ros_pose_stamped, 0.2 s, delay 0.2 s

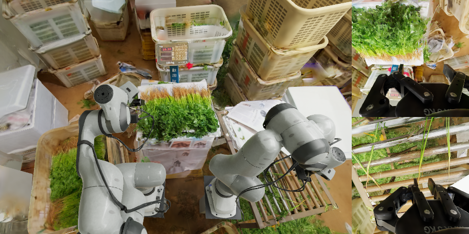R 95 -677 93, 0 0 -100, 100 3 0, 29. L 348 280 441, 47 -2 -88, -1 100 -3, 88. Camera -183 29 1231, 50 2 -87, 2 -100 -2
right_pose: {position: {x: 0.0948, y: -0.6774, z: 0.0926}, orientation: {x: -0.695, y: -0.719, z: 0.001, w: 0.001}}
right_gripper: {position: 0.0286}
left_pose: {position: {x: 0.3482, y: 0.2799, z: 0.4407}, orientation: {x: -0.011, y: 0.970, z: -0.015, w: 0.243}}
left_gripper: {position: 0.0876}

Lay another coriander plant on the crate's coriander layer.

right_pose: {position: {x: 0.1026, y: -0.6532, z: 0.0478}, orientation: {x: -0.702, y: -0.712, z: 0.000, w: 0.002}}
right_gripper: {position: 0.0283}
